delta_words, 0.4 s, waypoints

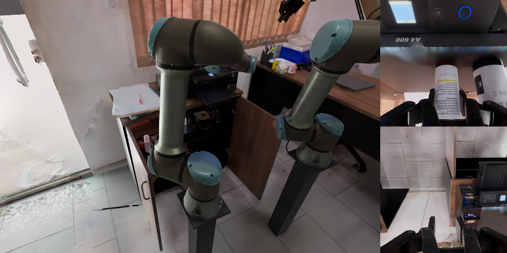R 475 178 1170, -19 91 38, -89 0 -46, 35. L 42 382 1210, -38 53 76, -89 0 -45, 37. Camera 944, 0 59 81, 100 0 0

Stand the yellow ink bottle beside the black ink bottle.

R right 0 open 1 L up 2 tipaway 1 open 22
